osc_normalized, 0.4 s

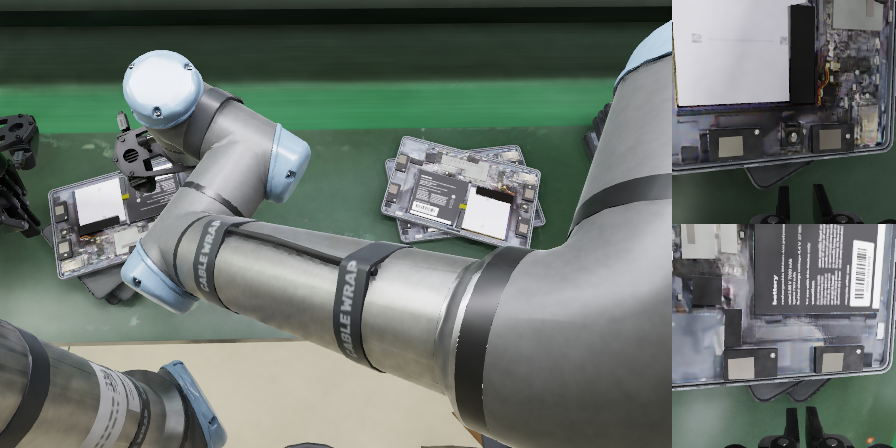R 472 182 82, 25 8 -97, 92 30 26, 8. L 385 458 82, -24 -8 -97, -92 -31 26, 17. Camera 80 -4 747, 41 -2 -91, -2 -100 1

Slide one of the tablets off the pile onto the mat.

[0.000, 0.000, -0.079, 0.002, -0.005, 0.000, 1.00, -0.001, 0.000, -0.082, 0.003, -0.004, -0.001, 1.00]
